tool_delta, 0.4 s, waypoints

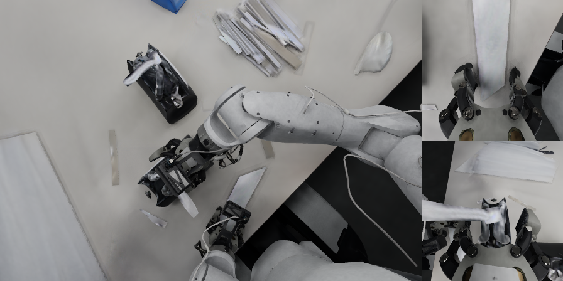R -106 649 -45, -69 47 -55, -62 0 78, 105. L 51 840 -184, 19 89 41, 88 2 -47, 73. Camera 853, 0 100 7, 100 0 0

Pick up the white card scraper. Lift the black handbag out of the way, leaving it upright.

R499501499500500500493 L500500500500499501493
